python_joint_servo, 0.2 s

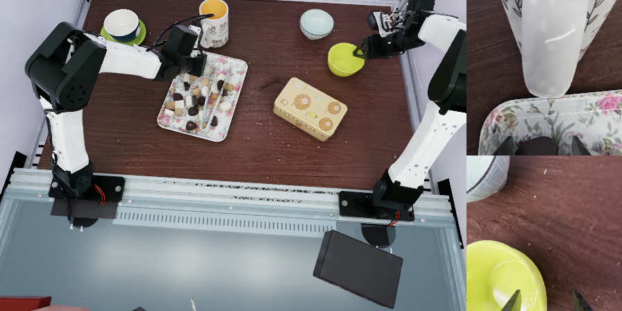R joints -7 123 90 -36 -27 -19, 489 -391 46, 37 40 -84, 34 -90 -28, 44. L joints -35 118 66 7 -12 -13, 441 138 24, 68 -22 -70, -30 -96 1, 51. Camera -157 -6 780, 34 1 -94, 6 -100 1
right.servo_j([-0.120, 2.143, 1.576, -0.633, -0.474, -0.332])
right.gripper.move(0.044)
left.servo_j([-0.609, 2.064, 1.160, 0.114, -0.206, -0.226])
left.gripper.move(0.051)

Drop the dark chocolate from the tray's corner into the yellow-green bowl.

right.servo_j([-0.115, 2.144, 1.557, -0.614, -0.462, -0.317])
right.gripper.move(0.043)
left.servo_j([-0.606, 2.064, 1.145, 0.126, -0.220, -0.225])
